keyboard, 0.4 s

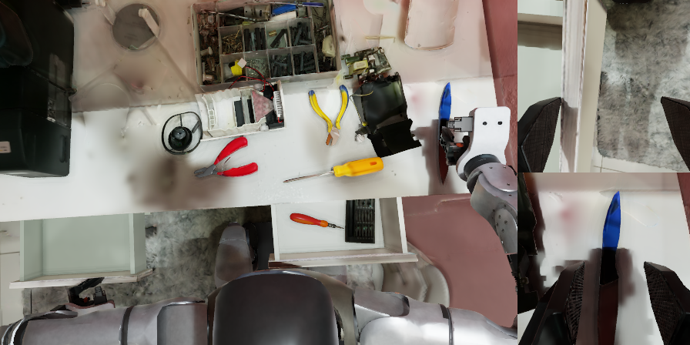R 318 634 142, 8 71 70, 99 -10 -1, 41. L -385 804 -189, 17 96 22, 16 19 -97, 71. Camera 703, -5 99 11, 100 5 0

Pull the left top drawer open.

R> x1 L> d2 f1 s20 k2 x1
